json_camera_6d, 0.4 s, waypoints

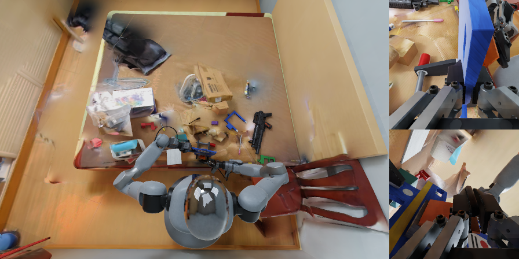R 48 250 1300, -98 -17 5, -10 30 -95, 11. L 17 165 1284, 85 31 43, -18 93 -31, 8. Camera 1454, 1 -32 -95
{"right": {"position": [0.048, 0.250, 1.300], "rotation": [-0.147, 0.939, 0.310, -0.099, 0.298, -0.949], "gripper": 0.011}, "left": {"position": [0.017, 0.165, 1.284], "rotation": [0.497, -0.182, -0.849, -0.183, 0.934, -0.307], "gripper": 0.008}}

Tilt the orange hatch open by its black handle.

{"right": {"position": [0.046, 0.258, 1.310], "rotation": [-0.119, 0.848, 0.516, -0.131, 0.502, -0.855], "gripper": 0.000}, "left": {"position": [0.016, 0.169, 1.286], "rotation": [0.506, -0.185, -0.843, -0.186, 0.930, -0.315], "gripper": 0.000}}
